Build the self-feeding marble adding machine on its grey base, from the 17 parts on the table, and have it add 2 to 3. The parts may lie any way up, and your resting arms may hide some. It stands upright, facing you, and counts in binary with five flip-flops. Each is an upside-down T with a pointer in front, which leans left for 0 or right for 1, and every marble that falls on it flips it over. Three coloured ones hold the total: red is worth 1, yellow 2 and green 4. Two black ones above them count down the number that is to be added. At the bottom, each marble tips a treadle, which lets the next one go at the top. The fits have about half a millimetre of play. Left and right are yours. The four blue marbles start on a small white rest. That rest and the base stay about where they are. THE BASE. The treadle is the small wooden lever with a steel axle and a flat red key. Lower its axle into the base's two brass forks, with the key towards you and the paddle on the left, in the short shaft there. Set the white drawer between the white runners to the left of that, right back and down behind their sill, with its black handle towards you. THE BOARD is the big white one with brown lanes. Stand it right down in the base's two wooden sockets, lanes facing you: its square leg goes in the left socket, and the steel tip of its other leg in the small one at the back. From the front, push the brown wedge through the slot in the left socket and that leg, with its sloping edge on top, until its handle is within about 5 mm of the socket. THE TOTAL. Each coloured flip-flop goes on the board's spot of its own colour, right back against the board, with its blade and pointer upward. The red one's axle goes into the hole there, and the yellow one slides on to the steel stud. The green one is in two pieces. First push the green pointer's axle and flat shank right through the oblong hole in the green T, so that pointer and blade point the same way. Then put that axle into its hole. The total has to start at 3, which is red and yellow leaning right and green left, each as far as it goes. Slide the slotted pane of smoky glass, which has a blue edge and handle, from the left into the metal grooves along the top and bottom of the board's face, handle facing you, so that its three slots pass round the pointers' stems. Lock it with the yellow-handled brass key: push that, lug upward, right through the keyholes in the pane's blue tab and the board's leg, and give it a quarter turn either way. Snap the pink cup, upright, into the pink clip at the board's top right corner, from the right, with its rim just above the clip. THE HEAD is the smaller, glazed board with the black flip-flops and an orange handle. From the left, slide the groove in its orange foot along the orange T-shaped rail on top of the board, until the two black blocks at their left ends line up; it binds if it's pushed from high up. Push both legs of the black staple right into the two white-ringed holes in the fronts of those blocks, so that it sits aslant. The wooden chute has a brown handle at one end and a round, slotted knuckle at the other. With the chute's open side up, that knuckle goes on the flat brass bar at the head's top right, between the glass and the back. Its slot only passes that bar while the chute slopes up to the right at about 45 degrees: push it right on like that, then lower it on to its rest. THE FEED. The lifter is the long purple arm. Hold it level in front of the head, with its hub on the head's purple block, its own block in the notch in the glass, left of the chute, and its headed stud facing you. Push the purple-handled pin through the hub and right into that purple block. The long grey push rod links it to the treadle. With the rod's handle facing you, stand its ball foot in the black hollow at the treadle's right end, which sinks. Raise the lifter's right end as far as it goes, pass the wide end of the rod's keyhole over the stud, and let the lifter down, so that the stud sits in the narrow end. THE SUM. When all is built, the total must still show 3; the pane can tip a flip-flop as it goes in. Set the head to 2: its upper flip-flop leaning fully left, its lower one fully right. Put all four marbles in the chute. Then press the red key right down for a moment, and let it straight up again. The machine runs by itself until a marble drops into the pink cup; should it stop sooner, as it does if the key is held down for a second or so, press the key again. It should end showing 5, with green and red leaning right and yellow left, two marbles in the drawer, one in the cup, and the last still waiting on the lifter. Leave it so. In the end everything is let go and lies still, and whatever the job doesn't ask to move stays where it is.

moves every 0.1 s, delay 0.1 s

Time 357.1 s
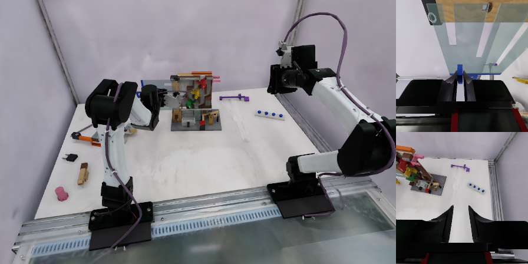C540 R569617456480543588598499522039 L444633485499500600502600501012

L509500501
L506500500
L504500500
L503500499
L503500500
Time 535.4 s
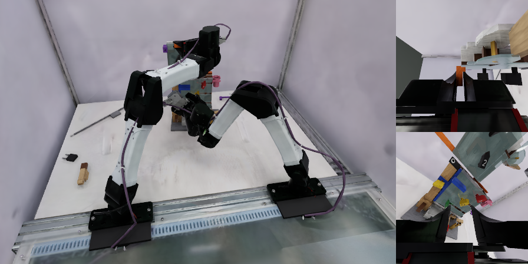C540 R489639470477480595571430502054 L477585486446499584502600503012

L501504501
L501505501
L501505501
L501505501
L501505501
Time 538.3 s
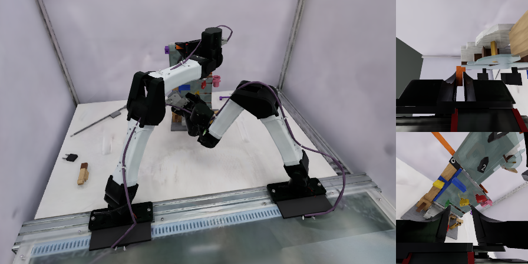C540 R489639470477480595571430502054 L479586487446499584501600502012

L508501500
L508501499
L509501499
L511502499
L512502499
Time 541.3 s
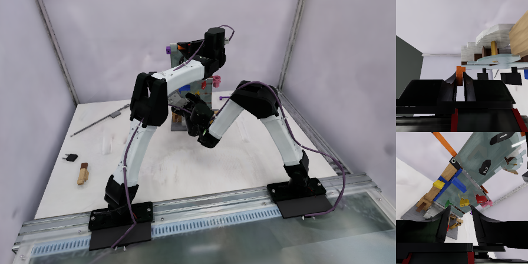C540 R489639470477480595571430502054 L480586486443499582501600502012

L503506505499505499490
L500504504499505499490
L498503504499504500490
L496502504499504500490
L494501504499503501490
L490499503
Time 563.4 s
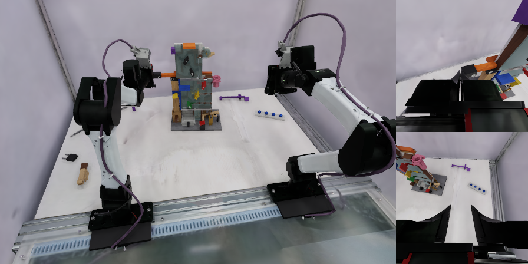C540 R568617456480543588597500522054 L448620491518498598598499481000

L522499503500505500500
L521499503500505500500
L523499502500506499500
L525499501500507499500
L528499500500507499500
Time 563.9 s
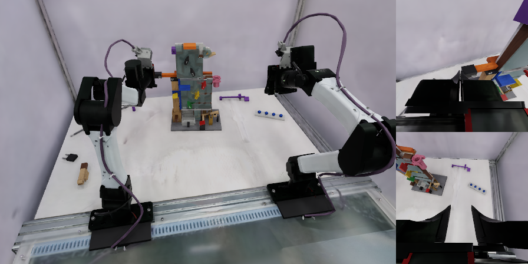C540 R568617456480543588597500522054 L449620491516498599599500484000

L528499499500508499500
L528499499500508499500
L527499499500509499500
L526499499500510499500
L526499499500510499500
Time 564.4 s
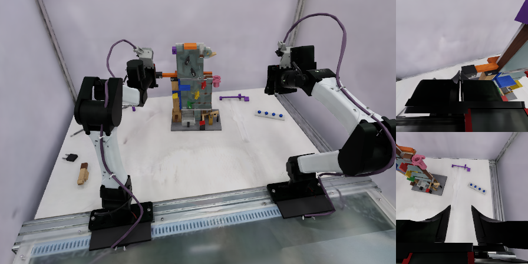C540 R568617456480543588597500522054 L450620491514498599599500486000

L526500499500510499500
L526499499500510499500
L525499500500510499500
L525499500500510499500
L528499499500510499500
L531499498501510499500
L533499498501510499500
L535499498501510499500
L538499497501511499500
L541499497501512499500
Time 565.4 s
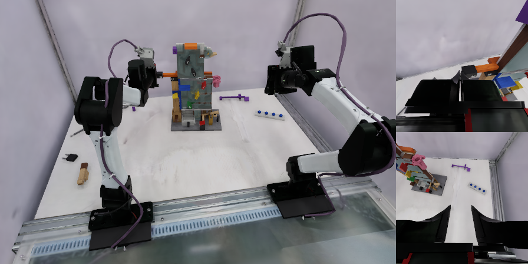C540 R568617456480543588597500522054 L450620491511498599599500489000

L540499497501512499500
L540499497501513499500
L540499497501514498500
L540499497501515498500
L539499497501515498500
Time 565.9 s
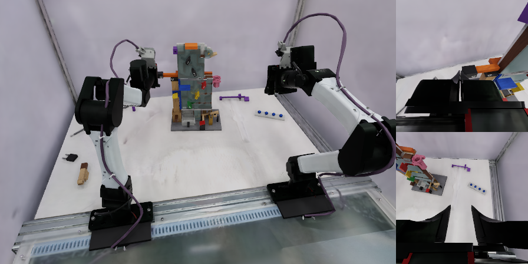C540 R568617456480543588597500522054 L450620491509498600600501491000

L539499497501515498500
L539499497501515498500
L539499497501515498500
L539499497501515498500
L534499496501515498500
L531499495501515498500
L528499494501516498500
L526499494501516498500
L525499493501516498500
L523499495501515498500
L520499496501514498500
L518499497501513498500
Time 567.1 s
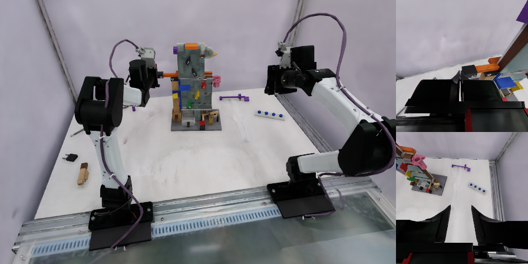C540 R568617456480543588597500522054 L450620491511498599599501489000

L518499497501512498500
L518499497500512498500
L518499497500511498500
L518499497500511498500
L518499497500511498500
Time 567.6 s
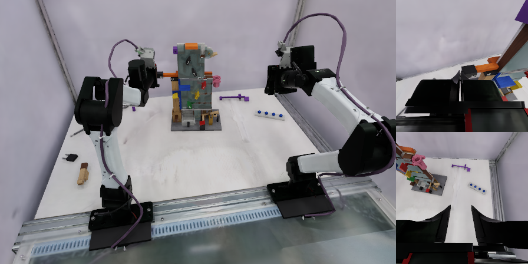C540 R568617456480543588597500522054 L450620491513498599599501487000

L518499497501511498500
L518499497500511498500
L518499497500510498500
L519499499500510498500
L520499501500510498500
L521500501500511498500
L522500502500511498500
L522499502501511498500
L523499502501511498500
L522499502501511498500
L522499502501511498500
L523499502501511498500
L523499502501511498500
L522499502501511498500
L522499502501511498500
L522499502501511498500
L523499502501511498500
L522499503501511498500
L522499505500511498500
L522499506500511498500
L522499507501511498500
L518501507501509498500
L511502507501506498500
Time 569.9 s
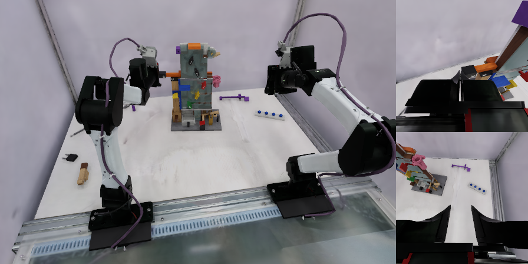C540 R568617456480543588597500522054 L455619491520498598598501480000

L503502508501503498500
L498502508
L497502508
L496502507
L496502507
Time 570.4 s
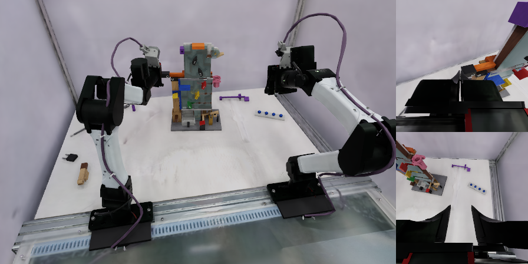C540 R568617456480543588597500522054 L457619492523498597597500477000

L495502506
L495502504
L495500502
L495499501
L495499501
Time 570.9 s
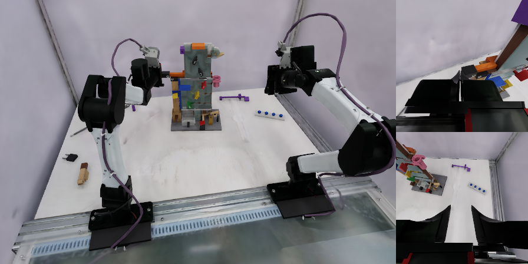C540 R568617456480543588597500522054 L458620493524497597597499476000

L496499501
L498499501
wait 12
L505502501
L511502502
L514503502499500501500
L517502501
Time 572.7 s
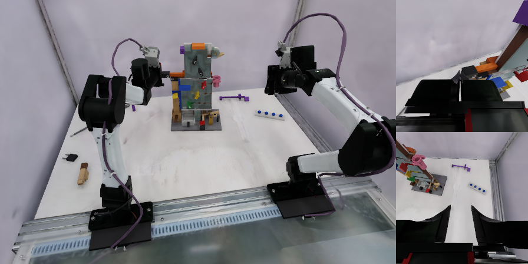C540 R568617456480543588597500522054 L458620494522497598598499478000

L520502500
L524502499
L524503498498504501500
L526502496498505501500
L525502496498505501500
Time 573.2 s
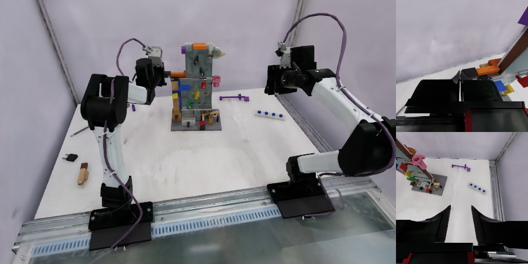C540 R568617456480543588597500522054 L460620495519497598598499481000

L521503496498504501500
L519503496499504500500
L519503496499504500500
L520502496499504500500
L518502496499504500500
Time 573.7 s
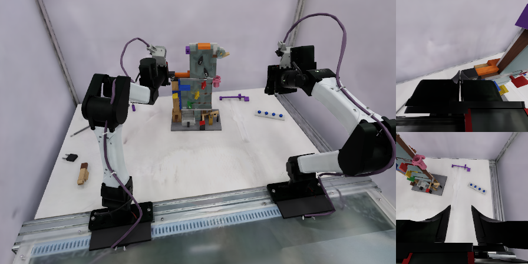C540 R568617456480543588597500522054 L464619494520497598598499480000

L516502496499504501500
L513502497499504501500
L512502497499504501500
L513502497499504500500
L513502497499504500500
L512502497499504500500
L509503498499503501500
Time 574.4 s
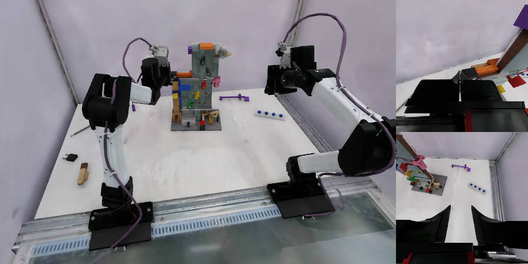C540 R568617456480543588597500522054 L466619494521497598598499479000

L506503499
L504503499
L504502499
L503503499
L503503499
L503503499
L503503499
L503503499
L503502499
L503502499
L503502499
L503502499
L503502499
L503502499
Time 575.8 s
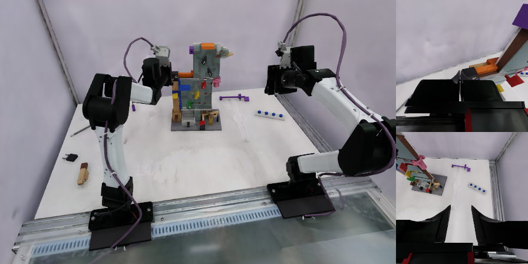C540 R568617456480543588597500522054 L467619494521497598598500479000

L503502499
L503502499
L502502499
L494498494500502499500
L487495490501502499500
L484494487502502499500
L484493483
L483492481503499499500
L482491486503497498500
L482493487503495498500
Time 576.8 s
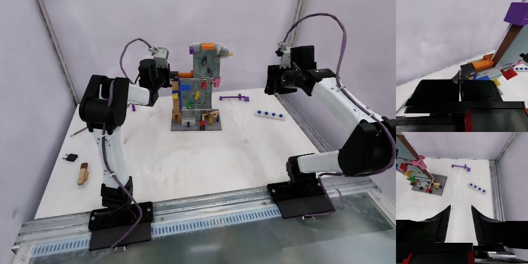C540 R568617456480543588597500522054 L467619489528497596596500472000

L482494489502494498500
L481495489502494498500
L481498489501493499500
L481500490500492499500
L481500491500491499500
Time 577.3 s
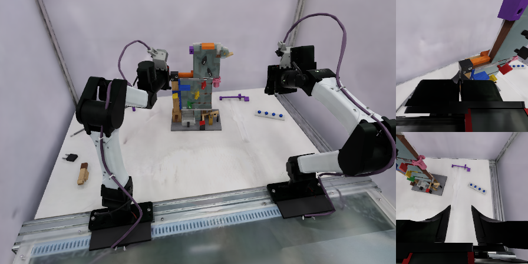C540 R568617456480543588597500522054 L468622486532499595595500468000

L476493495502489499500
L470486498504487498500
L468482500505487498500
L468482500505487498500
L468482500505487498500
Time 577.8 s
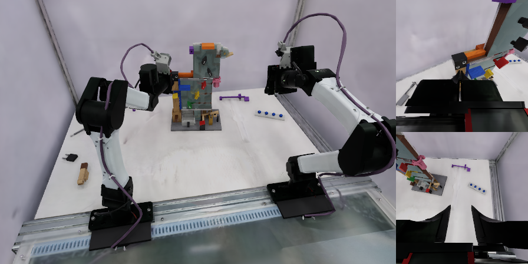C540 R568617456480543588597500522054 L470624485534503594594499466000

L468483501505486498500
L471483501505487498500
L475487504504488498500
L480493505503490499500
L487499504502493499500
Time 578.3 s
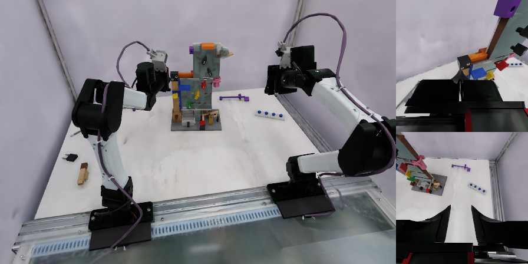C540 R568617456480543588597500522054 L465620484527498596596499473000

L494501502501496500500
L498502502
hold
L501502501
L502502501
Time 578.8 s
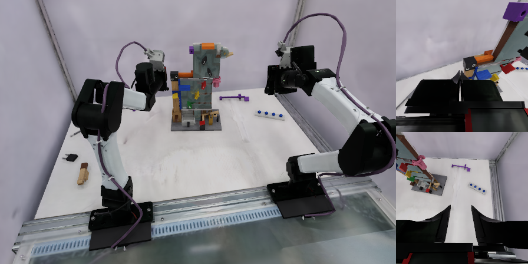C540 R568617456480543588597500522054 L463619484523497597597499477000

L502502501
L502503501
L502502501
L501502501
L501502501
L501502501
L501502501
L501502501
L501502501
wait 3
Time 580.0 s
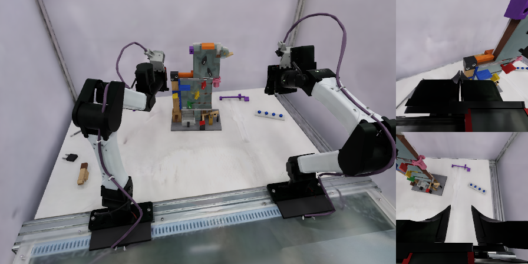C540 R568617456480543588597500522054 L463620484523498597597499477000

hold
L488506495497495499500
L475513489495489497500
L468518486493486497500
L459522479492482496540
L457517476493481495540
L460512475495481495540
L459513474495481495524
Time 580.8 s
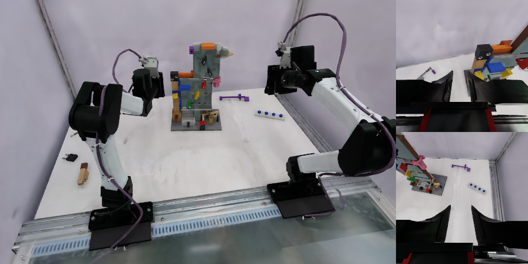C540 R568617456480543588597500522054 L452628479507506600600495494042

L458516473495480495520
L459518474495481495511
L458519473494480495500
L458519472495480495500
L460518472495481495500
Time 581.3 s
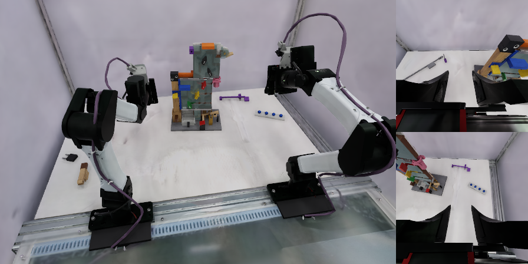C540 R568617456480543588597500522054 L440634472488511599599492513061

L459520471495480495500
L459520471494479495500
L462520472494480496500
L460521470494480496500
L459522469494480496500
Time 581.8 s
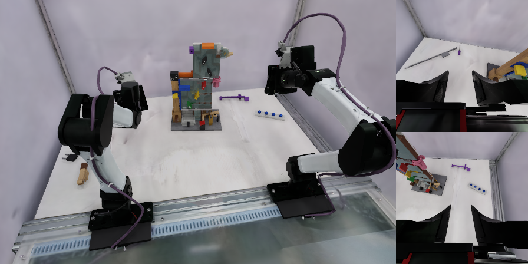C540 R568617456480543588597500522054 L427640465468518593593489534061

L461522469494481496500
L461522469494480496500
L462522468494480496500
L464521469494481496500
L464525468493480496500
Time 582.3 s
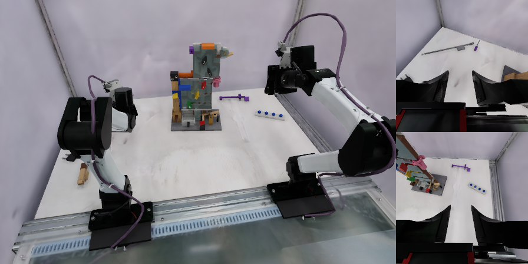C540 R568617456480543588597500522054 L414647457450526583584489554061

L465528468492480496500
L465531468491481496500
L462533466491480496500
L461534464490479496500
L466531466491481496500
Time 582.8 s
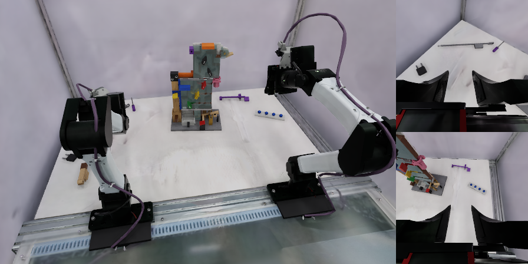C540 R568617456480543588597500522054 L401653449435533568570490571061

L464525469492480496500
L461521470494478496500
L466517475495481497500
L467515475495481497500
L467513476496481498500
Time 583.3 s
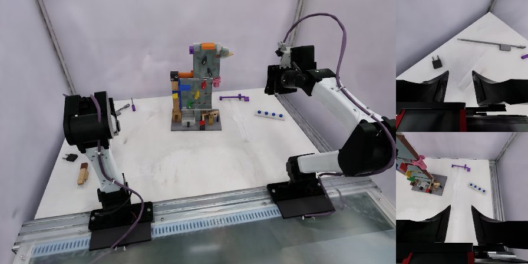C540 R568617456480543588597500522054 L387662440424541549552493585061

L467514475495481498500
L469516473494482498500
L475514475495484498500
L479511478496486498500
L481508481496488499500
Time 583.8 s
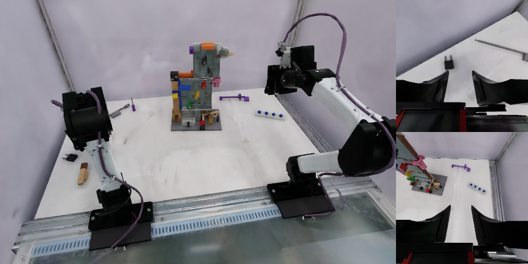C540 R568617456480543588597500522054 L376668432417547531534496594061

L484507484497489499500
L489505487497491500500
L491504487497492500500
L492503487498493500500
L490503487498493500500
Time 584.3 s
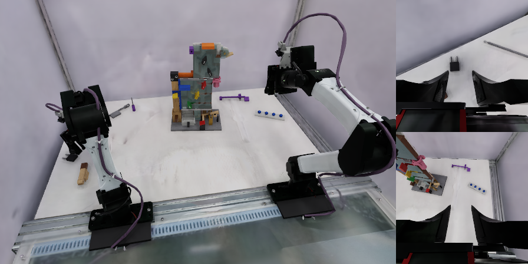C540 R568617456480543588597500522054 L372670429416548525527498596061

L490504486498493500500
L490505487497493500500
L492503489498494500500
L494501491498495500500
L496500493499496501500
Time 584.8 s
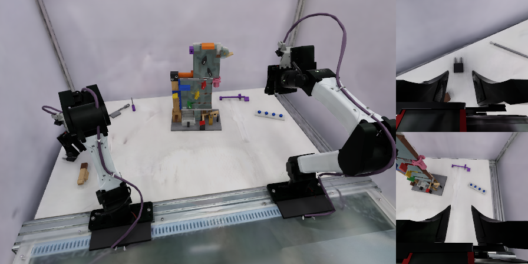C540 R568617456480543588597500522054 L370672427416549521524499597061

L497499494499496501500
L498500494499497501500
L498500494499496501500
L498500494499497501500
L498500495
L499501496
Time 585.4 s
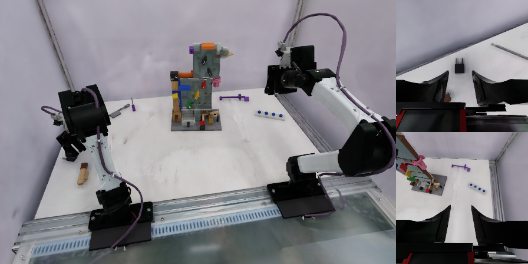C540 R568617456480543588597500522054 L369671426415549519522499598061

L500501497
hold
hold
hold
hold
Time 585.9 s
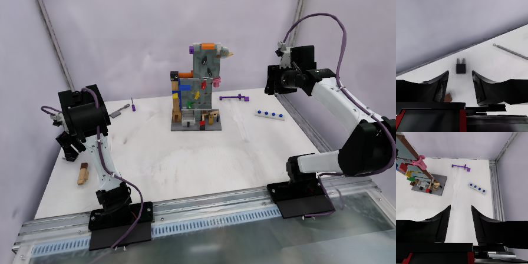C540 R568617456480543588597500522054 L369671425414549518520500598061

L498508501499500500500
L497515502
L496517502
L494514503
L494508504
L494507504502500503500
L496506504
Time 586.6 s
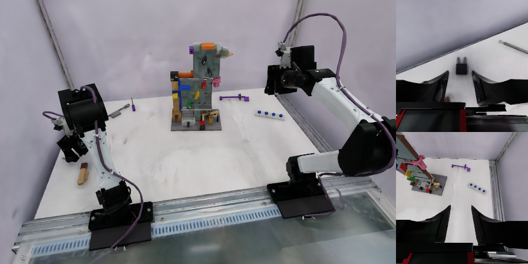C540 R568617456480543588597500522054 L367678426415550516519501598061

L497507503
L496506502
L496504501
L496505500
L497505500
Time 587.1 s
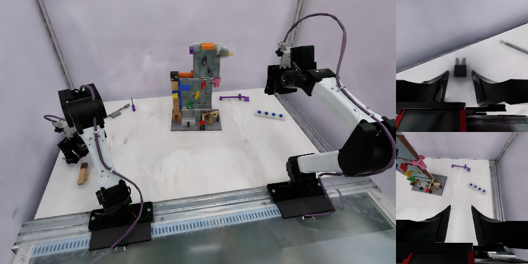C540 R568617456480543588597500522054 L366680426414549516518501598061

L499504500
L500503500
hold
hold
hold
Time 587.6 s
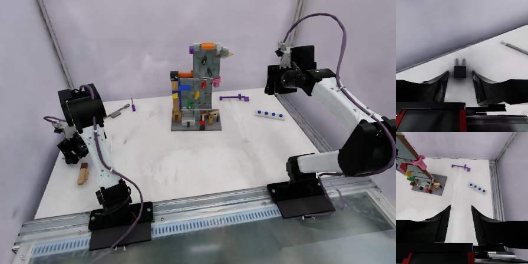C540 R568617456480543588597500522054 L366681427414549516518500598061

L501501499
L501502498
L501502498
hold
hold
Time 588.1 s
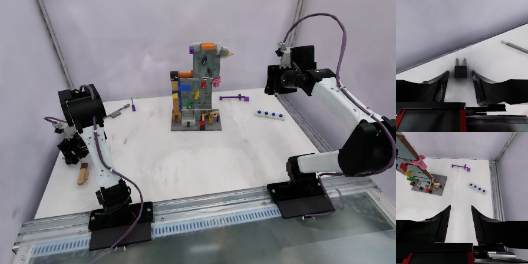C540 R568617456480543588597500522054 L366681426414548516519501598062

L500501501500501499460
L501501501500501499460
L501501501500501499460
L501501501500501499469
L501501501500501499469
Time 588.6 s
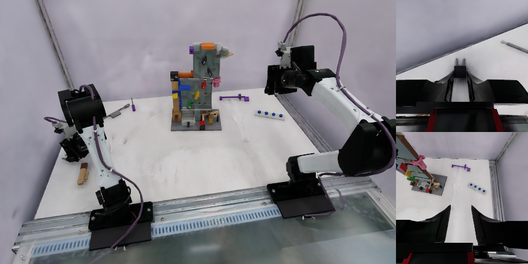C540 R568617456480543588597500522054 L366681426414548516519501598032

L501501501500501499469
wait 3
L502487505501501500490
L502474508502502500490
L511462512504505498490
L518450516506507498490
L529452518507510497490
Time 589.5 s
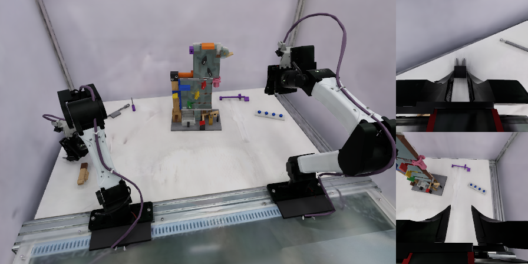C540 R568617456480543588597500522054 L367678426416550519522501598032

L540464517506512495490
L545479513503513493490
L542483512503512493490
L537481512505511494490
L534476515507510495490
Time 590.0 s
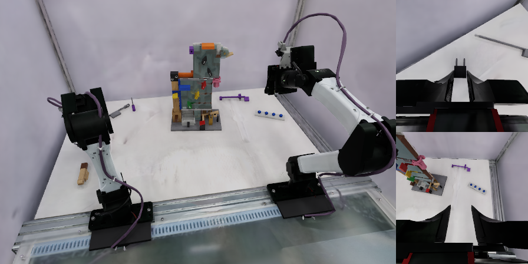C540 R568617456480543588597500522054 L382666433424554537540494591032

L532471517508509496490
L536471519508511495490
L539469520509512494490
L541466521510513494490
L530470517509508496490
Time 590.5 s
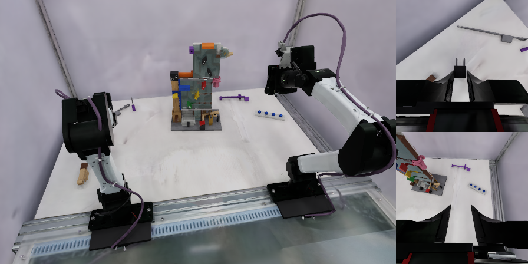C540 R568617456480543588597500522054 L394661437434557549552488584032

L530470517508508495490
L532470517508509495490
L539467519509512494490
L531469516509509495490
L531468516509509495490
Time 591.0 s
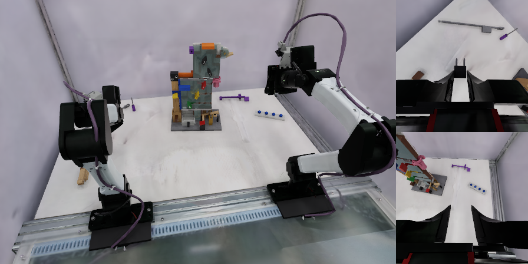C540 R568617456480543588597500522054 L407655442446558561564481575032

L533468517509509495490
L541466519510512494490
L532468516509509495490
L531466516510509494490
L533466517509509494490
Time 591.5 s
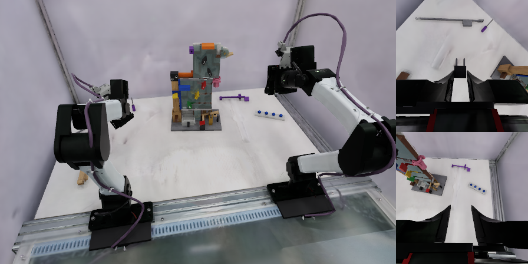C540 R568617456480543588597500522054 L419649447460558571573473563032

L541464519510512493490
L546463521510514492490
L546466521509514492490
L545470521508514492490
L543470521508513492490
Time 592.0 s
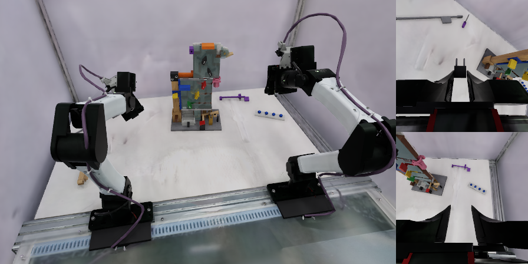C540 R568617456480543588597500522054 L433642452476556579580465549032

L540470521508512492490
L538467521510511492490
L538463522511511492490
L542462522512512492490
L545460524512513492490
